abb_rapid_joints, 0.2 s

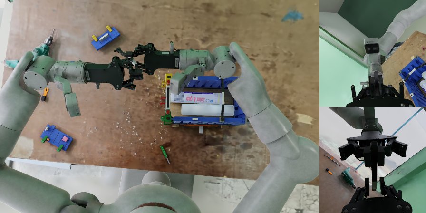R joints 101 23 -95 -67 66 -33 44, 466 146 450, -13 99 -3, 66 11 74, 22. L joints -116 68 106 -94 -75 -34 -51, 414 114 500, 12 -99 4, -66 -12 -74, 8. Camera 265 32 1150, 12 2 -99, 16 -99 0
T_ROB_R: MoveAbsJ [100.5,22.8,-95.1,-67.5,65.9,-33.3,43.8], vmax, fine, tool0;
T_ROB_R: g_MoveTo 21.5;
T_ROB_L: MoveAbsJ [-116.1,68.1,105.5,-94.4,-74.8,-33.6,-50.9], vmax, fine, tool0;
T_ROB_L: g_MoveTo 7.8;

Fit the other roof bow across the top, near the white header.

T_ROB_R: MoveAbsJ [100.8,22.7,-95.1,-67.4,65.9,-33.0,44.1], vmax, fine, tool0;
T_ROB_R: g_MoveTo 4.6;
T_ROB_L: g_MoveTo 0.0;
